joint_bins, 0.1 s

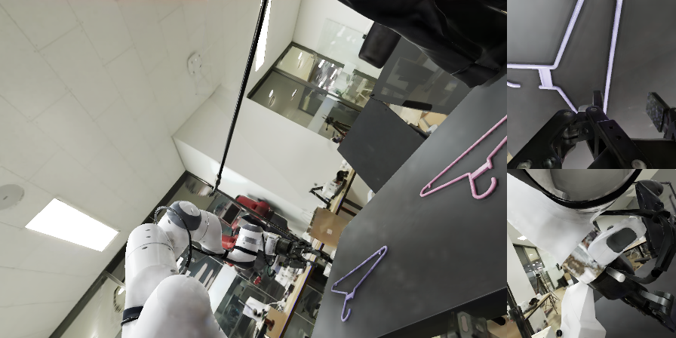R joints 31 43 9 -87 -27 111 141, 544 339 131, 0 -40 -92, 100 1 -1, 49. Camera -58 -566 339, 68 71 18, 46 -22 -86

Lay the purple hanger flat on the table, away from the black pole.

done
